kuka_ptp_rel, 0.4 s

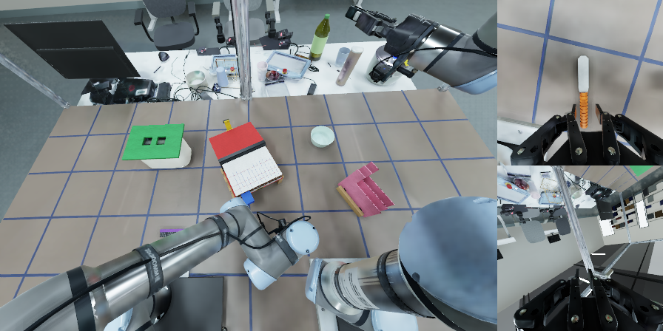R joints 64 -77 67 6 23 21, 705 -298 568, 77 64 2, -62 73 30, 22. L joints -146 -111 -113 -46 91 201, 198 -144 51, 0 0 -100, 97 24 0, 44. Camera 181 -34 810, 42 3 -91, -2 -100 -5

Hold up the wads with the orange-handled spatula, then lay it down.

R: GRIP(22.1)
L: PTP_REL {A1 -0.07, A2 -0.30, A3 -0.22, A4 0.49, A5 0.00, A6 -0.09}
L: GRIP(44.3)
